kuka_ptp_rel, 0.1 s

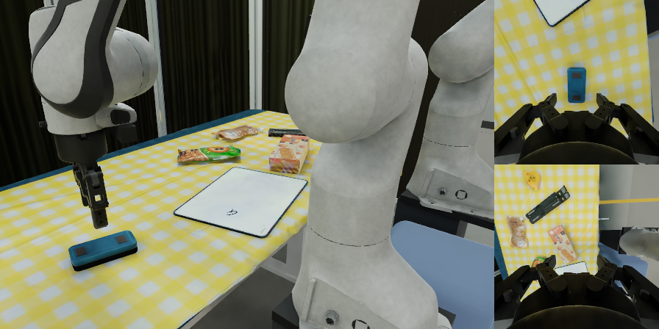R joints -1 -41 1 -153 -1 113 44, 337 -253 317, 2 -2 -100, -100 -1 -2, 85. L joints 6 3 18 -151 -2 154 86, 390 424 92, 0 0 -100, -96 26 0, 85. Camera -184 667 412, 61 -69 -38, -75 -66 0

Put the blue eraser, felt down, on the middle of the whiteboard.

L: PTP_REL {A1 0.13, A2 0.54, A3 -0.01, A4 0.22, A5 -0.46, A6 0.26, A7 0.59}
